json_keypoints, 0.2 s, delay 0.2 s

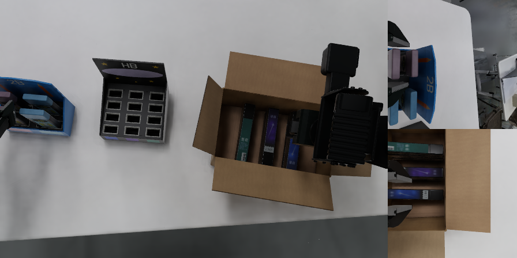R 483 -180 125, 19 -3 -98, -17 -99 0, 35. L 529 386 138, 72 -6 -69, -9 -100 -1, 53. Camera 326 28 803, 24 -1 -97, 0 -100 0
{"right": {"points": [460.0, -176.3, 242.7, 487.1, -152.8, 125.0, 478.0, -206.5, 124.8]}, "left": {"points": [442.3, 393.7, 221.0, 525.3, 350.4, 137.6, 531.9, 422.6, 138.2]}}

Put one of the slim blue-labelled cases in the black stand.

{"right": {"points": [459.4, -175.5, 240.2, 486.4, -152.5, 122.5, 477.4, -205.3, 122.3]}, "left": {"points": [442.2, 395.0, 220.3, 525.3, 352.3, 136.7, 531.5, 424.5, 137.4]}}
